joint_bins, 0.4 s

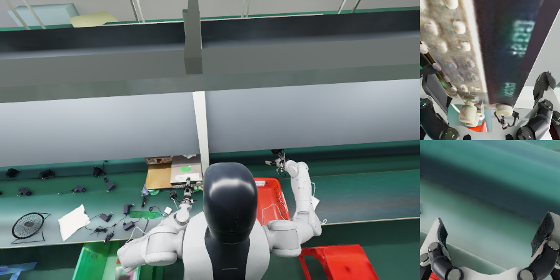R joints -65 -41 90 -77 -39 -31 47, 555 -443 158, 74 31 -60, 38 -93 -2, 120. L joints 86 -44 -39 -113 -28 -14 45, 415 185 145, 99 -12 -10, 9 -1 100, 115. Camera -90 42 1258, 62 -2 -79, -6 -100 -3

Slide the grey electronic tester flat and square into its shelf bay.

128 128 128 128 128 128 128 255 127 131 126 122 125 132 129 243
